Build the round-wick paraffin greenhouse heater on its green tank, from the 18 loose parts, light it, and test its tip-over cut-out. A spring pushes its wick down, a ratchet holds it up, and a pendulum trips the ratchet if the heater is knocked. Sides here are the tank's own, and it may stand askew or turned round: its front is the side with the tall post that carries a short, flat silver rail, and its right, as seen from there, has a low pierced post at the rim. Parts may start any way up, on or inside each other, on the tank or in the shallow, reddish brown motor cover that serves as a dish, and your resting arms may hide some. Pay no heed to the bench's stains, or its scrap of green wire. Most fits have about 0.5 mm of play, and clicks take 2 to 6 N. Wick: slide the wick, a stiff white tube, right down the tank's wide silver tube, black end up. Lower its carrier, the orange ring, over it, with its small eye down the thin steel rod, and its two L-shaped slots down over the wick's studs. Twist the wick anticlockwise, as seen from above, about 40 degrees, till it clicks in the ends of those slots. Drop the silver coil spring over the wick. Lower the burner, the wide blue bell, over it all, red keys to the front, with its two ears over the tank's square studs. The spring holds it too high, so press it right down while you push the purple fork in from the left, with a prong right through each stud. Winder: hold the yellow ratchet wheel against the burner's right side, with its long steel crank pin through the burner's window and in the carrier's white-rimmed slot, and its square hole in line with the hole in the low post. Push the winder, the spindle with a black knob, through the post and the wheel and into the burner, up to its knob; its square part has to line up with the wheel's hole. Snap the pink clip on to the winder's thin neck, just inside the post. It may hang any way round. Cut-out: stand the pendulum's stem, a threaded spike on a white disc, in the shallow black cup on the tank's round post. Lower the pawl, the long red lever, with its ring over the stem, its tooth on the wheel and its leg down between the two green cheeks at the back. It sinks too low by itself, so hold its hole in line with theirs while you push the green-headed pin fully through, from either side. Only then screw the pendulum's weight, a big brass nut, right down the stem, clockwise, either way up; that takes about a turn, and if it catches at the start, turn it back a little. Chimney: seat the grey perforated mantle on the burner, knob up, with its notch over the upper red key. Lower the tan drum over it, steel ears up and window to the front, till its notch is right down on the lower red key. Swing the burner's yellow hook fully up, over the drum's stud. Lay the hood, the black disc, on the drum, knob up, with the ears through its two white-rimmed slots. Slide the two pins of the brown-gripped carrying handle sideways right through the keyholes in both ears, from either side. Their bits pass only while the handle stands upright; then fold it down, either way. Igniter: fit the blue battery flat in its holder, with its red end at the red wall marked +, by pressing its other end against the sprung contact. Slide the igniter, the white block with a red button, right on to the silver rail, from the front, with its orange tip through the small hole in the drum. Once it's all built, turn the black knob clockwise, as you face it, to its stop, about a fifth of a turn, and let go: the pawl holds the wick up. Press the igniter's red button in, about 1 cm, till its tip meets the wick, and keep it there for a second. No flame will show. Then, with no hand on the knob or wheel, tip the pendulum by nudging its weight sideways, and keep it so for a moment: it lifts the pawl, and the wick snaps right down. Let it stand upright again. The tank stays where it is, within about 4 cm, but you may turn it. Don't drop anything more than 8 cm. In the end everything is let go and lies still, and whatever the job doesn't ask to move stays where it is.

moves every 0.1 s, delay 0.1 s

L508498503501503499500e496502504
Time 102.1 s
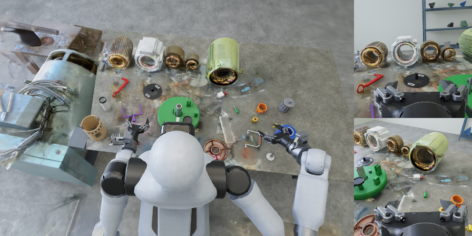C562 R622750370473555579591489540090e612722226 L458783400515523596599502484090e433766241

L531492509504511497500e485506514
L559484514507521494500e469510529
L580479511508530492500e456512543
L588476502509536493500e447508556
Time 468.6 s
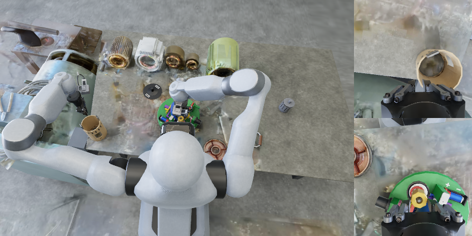C562 R510788398501600502402501519037e575657365 L377780399500600500520500402016e372677317

R497503498501550503490
R496504499501550503490e516520507
R495503499501549503490e517521507
R494502499501550504490
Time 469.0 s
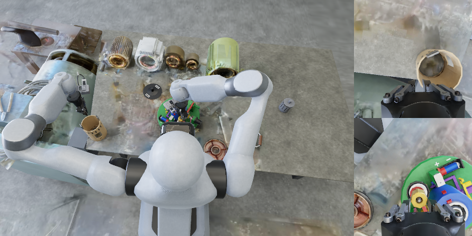C562 R512788400500600504453497588037e578660366 L377780399500600500520500402016e372677317

R494501500501549504490
R493502499501555504490e453455484
R500501504502542500490e460463487
R510500506502526497466e475477491
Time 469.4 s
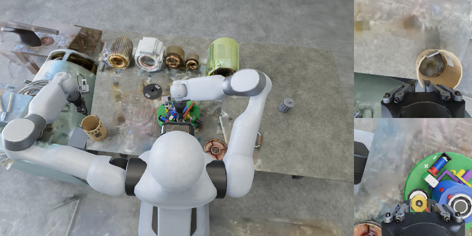C562 R509787400496600503487496599035e574656365 L377780399500600500520500402016e372677317

R510501505502509497466
R500500500500500500466
R500500500500500500490
hold
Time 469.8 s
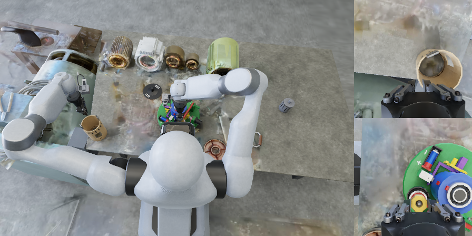C562 R510788401498600505494495600035e569652363 L377780399500600500520500402016e372677317

R502500501
hold
R502500501
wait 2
R501500500500480499490
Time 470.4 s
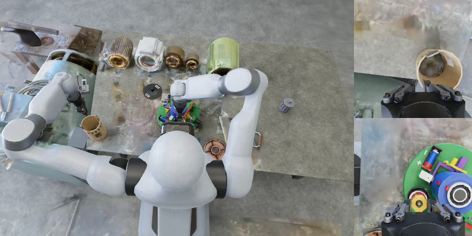C562 R510788401498600505494495600035e568651363 L377780399500600500520500402016e372677317

R501502500500460499490
R501502499500455498490
R501501500500455498490
R500500500500455498490e506505503
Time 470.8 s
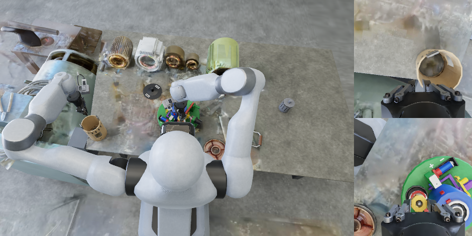C562 R509788400497600503442496581035e565649361 L377780399500600500520500402016e372677317

R498499500500455499490e515510506
R495499499499455500490
R495499499499455500490
R496500499499455499490e515512506
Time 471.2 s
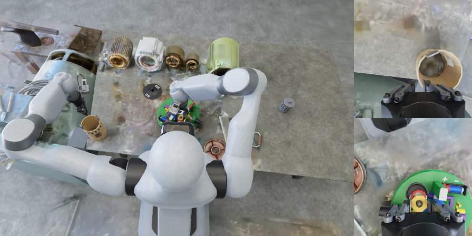C562 R509787397499600501401499516035e568651362 L377780399500600500520500402016e372677317

R497500499499455499490e522517508
R495500499499476501490
R494501499500495502490
R494501499
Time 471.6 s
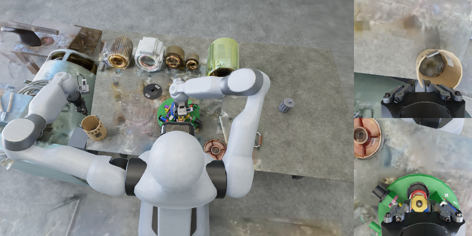C562 R510787396501600500403501477035e572654364 L377780399500600500520500402016e372677317

R494500499
R500500500500500500490
hold
R500499500
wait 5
R499500500500520501490
R499501500501540502490
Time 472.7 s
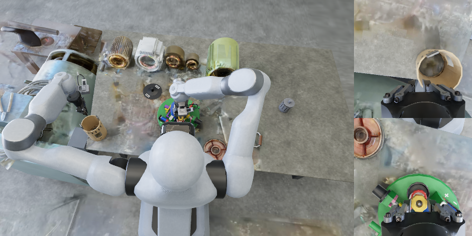C562 R510787396500600500401500484035e573654364 L377780399500600500520500402016e372677317

R501503502501545501490e512514506
R502503501501544501490e517520508
R500504500500545502490
R500503500501545501490
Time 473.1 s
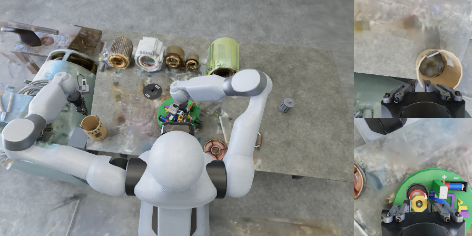C562 R510788398499600502413498548035e577658365 L377780399500600500520500402016e372677317

R501502501501545501490
R501502501501545502490e513515504
R500501501501545502490
R501502500500545502490
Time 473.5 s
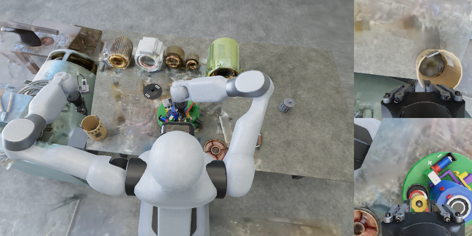C562 R510788400498600504463495593035e579661366 L377780399500600500520500402016e372677317

R505501502501529499490e464467488
R508501504501514498490e482484493
R507501503501502498490
R502501500
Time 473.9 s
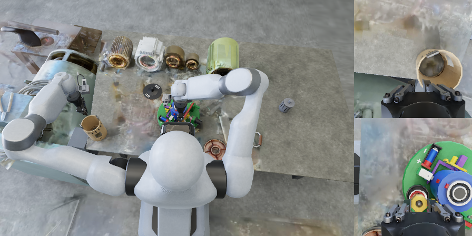C562 R511788401498600505494495600035e570652363 L377780399500600500520500402016e372677317

R500500500
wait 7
R500500500500500501514
R500500500500500501512
R500500500500500500510
hold
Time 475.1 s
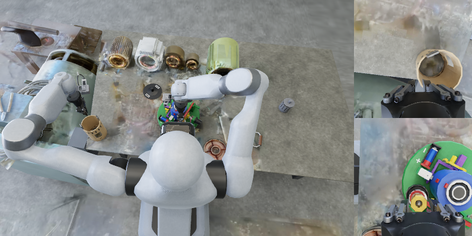C562 R512788401498600505494495600044e570651363 L377780399500600500520500402016e372677317

hold
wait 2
R500500500500477499500
R500500500499455499500
R502500499499450498500
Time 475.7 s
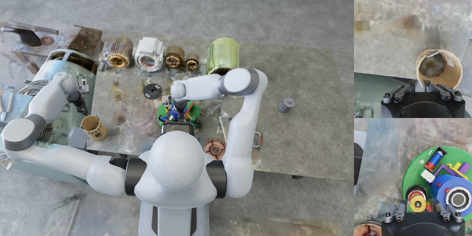C562 R510788400497600504460495592045e567650362 L377780399500600500520500402016e372677317

R503500500499450497500
R503500499499450497500e507506504
R502500500500450497500e516511507
R498502497498450499500
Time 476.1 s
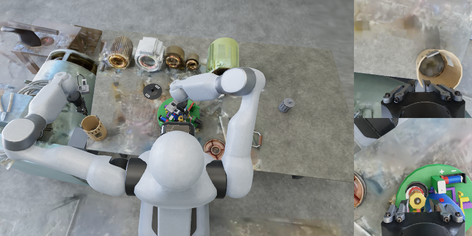C562 R510787399500600503407499537046e566650362 L377780399500600500520500402016e372677317

R497502496498450499500
R499501498499450498500e517513506
R501501497498450498500e525520509
R498502496497450499500
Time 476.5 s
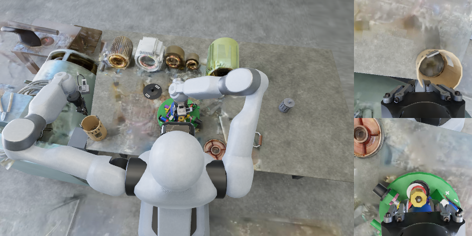C562 R510787397502600501405502469046e571653363 L377780399500600500520500402016e372677317

R498501497498450499500
R498501495498473500460
R498502495499495500460
R499501497499499500466
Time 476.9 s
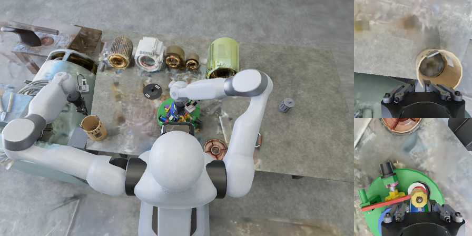C562 R511787395503600501433503425035e577658365 L377780399500600500520500402016e372677317

R499501498499500500466
R500501498500500500466
R501501498
R501501498
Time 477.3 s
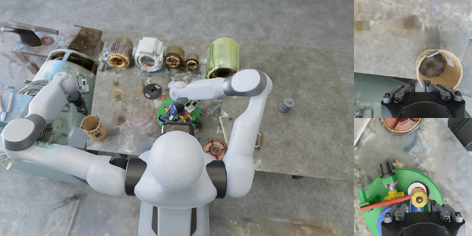C562 R511788395503600501434502425035e576657365 L377780399500600500520500402016e372677317

R501501499
R501501499
R500501499
R500501499
R501501499
R501501499
R500501498
R500501499
R501501499
R501501498
R501501499
R501501499
R500501499
hold
R501501499
R501501499
R501501498
R500501499
R500501499
R501501499
R501501499
R501501498
R501501499
R500501499500523501490
R500501499500545502490
R503501500500551501490
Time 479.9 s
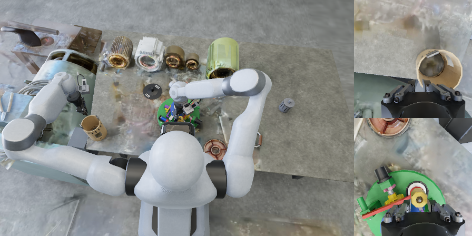C562 R510788396501600501412501452035e574656365 L377780399500600500520500402016e372677317

R503503499500551501490e506508504
R501503498500550501490e516517508
R499502497500550503490
R499502497500550503490
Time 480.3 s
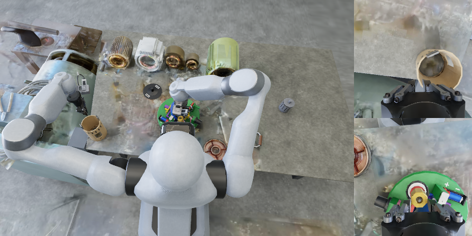C562 R510788399500600502404499529035e575657365 L377780399500600500520500402016e372677317

R498502496500550503490
R497503496500550503490e517520507
R496502497500550503490e518521507
R494501497500550504490
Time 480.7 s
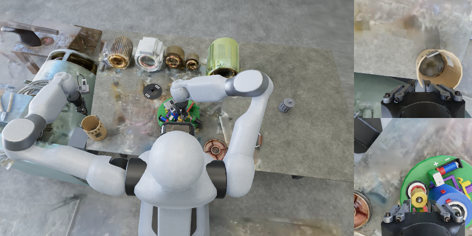C562 R512788401500600504453496588035e578659366 L377780399500600500520500402016e372677317

R494500498501549504490
R491502496501550504490e454456485
R499500502502538500490e461465487
R504499503502522499490e476480492
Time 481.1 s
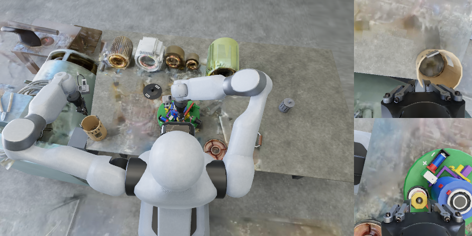C562 R510787400497600504483496598035e575656365 L377780399500600500520500402016e372677317

R505499502501505499490
R500500500
R500500500
hold
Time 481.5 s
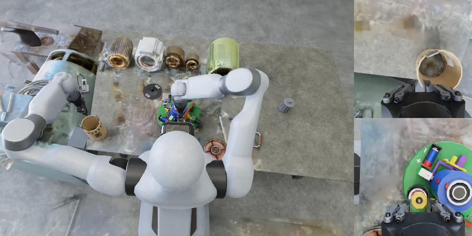C562 R511787401498600505494495600035e570651363 L377780399500600500520500402016e372677317

hold
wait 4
R500500500500480499490
R500502500500460499490
R501503499499455498490
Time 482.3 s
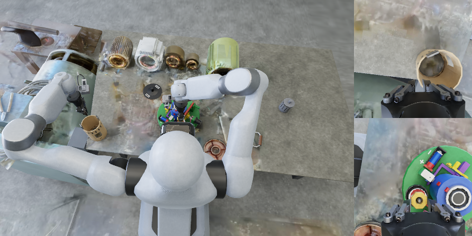C562 R510787401497600505473495596035e568650362 L377780399500600500520500402016e372677317

R502502499499455497490
R501501499500455497490e505505503
R500501499500456498490e514510506
R497502498498456500490
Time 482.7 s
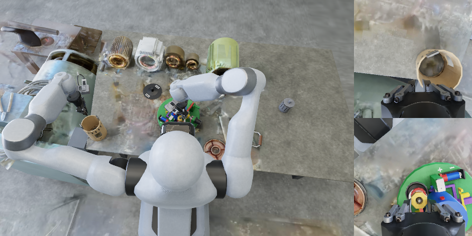C562 R510787399499600503417498556035e566649362 L377780399500600500520500402016e372677317

R496502497499455499490
R498501498499455499490e513511506
R497501497499455499490e521517508
R497501497499476500490
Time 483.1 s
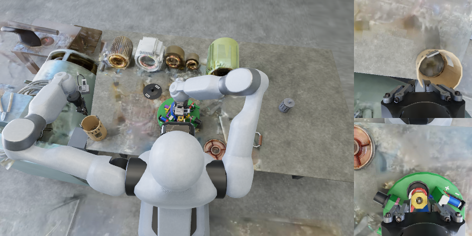C562 R510787397500600501401500489034e570651363 L377780399500600500520500402016e372677317

R496503496499495501490
R497504497
R498504498
R500500500500500500490
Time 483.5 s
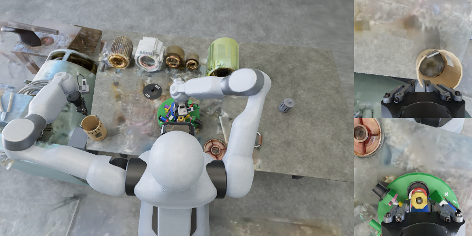C562 R510787397500600501403500477034e573654364 L377780399500600500520500402016e372677317

hold
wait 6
R500501500500520501490
R500501500500540502490
R501500501501545502490e513513505
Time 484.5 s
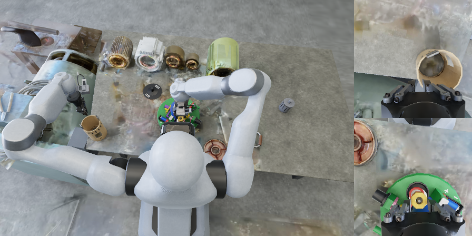C562 R510787397499600501400499498034e573654364 L377780399500600500520500402016e372677317

R501500503501545501490e518518507
R498502499500545503490
R497503500500545503490
R499503501501545502490
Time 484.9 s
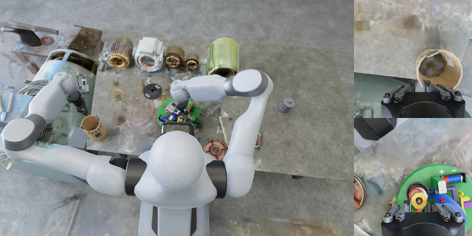C562 R510787399498600503422497563034e578659366 L377780399500600500520500402016e372677317

R500502503501545502490
R499501502501544503490
R500501502501545503490e457455484
R504500504502529499490e463464487
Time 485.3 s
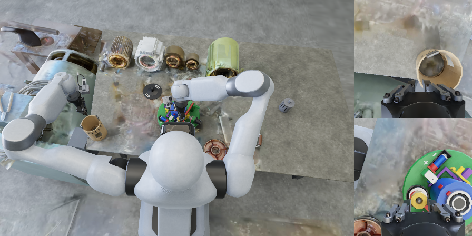C562 R510787400497600504476496597034e579660366 L377780399500600500520500402016e372677317

R504499505502515499490e480482493
R504499504
R502501502
R500500500
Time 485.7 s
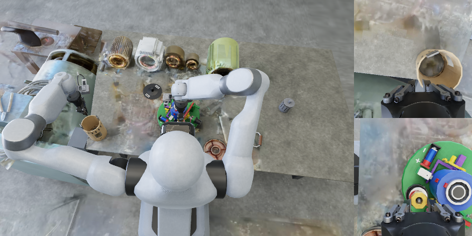C562 R512787401498600506494494600034e570652363 L377780399500600500520500402016e372677317

hold
hold
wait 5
R500500500500500500514
R500500500500500500512
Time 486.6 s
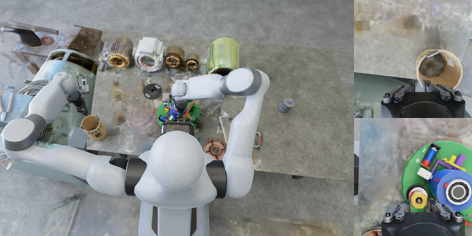C562 R512787401498600506495494600034e570652363 L377780399500600500520500402016e372677317

R500500500500500500510
hold
hold
hold
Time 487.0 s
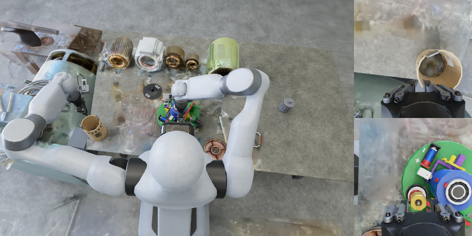C562 R512787401498600506495494600045e569651362 L377780399500600500520500402016e372677317

hold
R500500500500477499500
R500500500499455498500
R502500499499450497500
R503500501500450497500
R503500500500450497500e507505503
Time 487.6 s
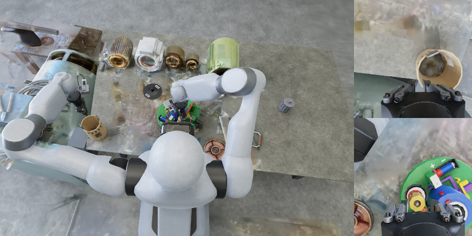C562 R509788400497600504436495577045e566649361 L377780399500600500520500402016e372677317

R502500500500450497500e516510506
R498501497498450498500
R498501497499450498500
R499500499499450498500e517513506
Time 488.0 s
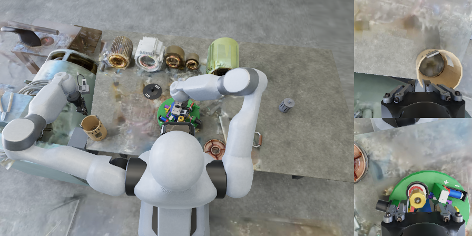C562 R509788398499600502400499509045e568651362 L377780399500600500520500402016e372677317

R501500499499450497500e526519509
R498501498499450499500
R497501497499450499500
R498501497499473499460
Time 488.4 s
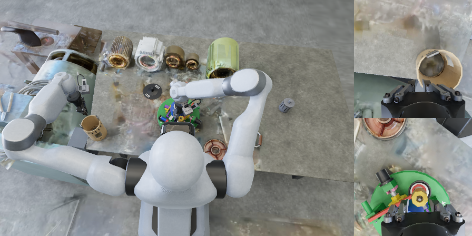C562 R511787396502600502424503436045e575656364 L377780399500600500520500402016e372677317

R497501497498495501460
R499500500500500500466
R499501500500500500466
R499501500500500500466
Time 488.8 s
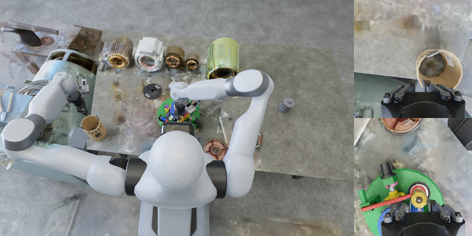C562 R511788395502600501433503425035e577658365 L377780399500600500520500402016e372677317

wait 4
R500500500500523502490
R500500500500545502490
R501499500501550501490
R500499500501550502490e504505502
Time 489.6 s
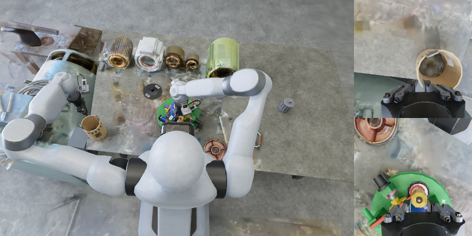C562 R510787396501600501408501462035e575655364 L377780399500600500520500402016e372677317

R500499499500549502490e515514505
R499501499500550503490
R497502500501550503490
R497502499500550503490
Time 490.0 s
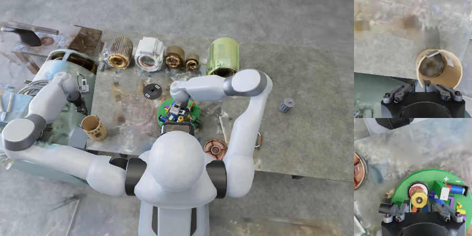C562 R510787399500600503412498547035e578659366 L377780399500600500520500402016e372677317

R497501500500550504490e516519506
R496500500501550504490e517519505
R496500500501550503490
R496499501501549503490
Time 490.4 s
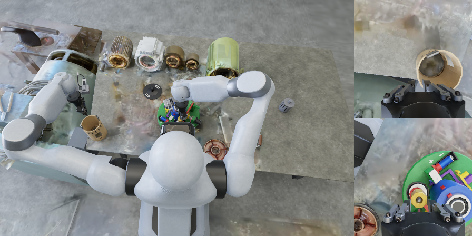C562 R512787401499600504455496589034e579661366 L377780399500600500520500402016e372677317

R494500500501547503490e453453484
R500500504502535500490e459462486
R507502506502520498490e476479491
R507501505502504498490
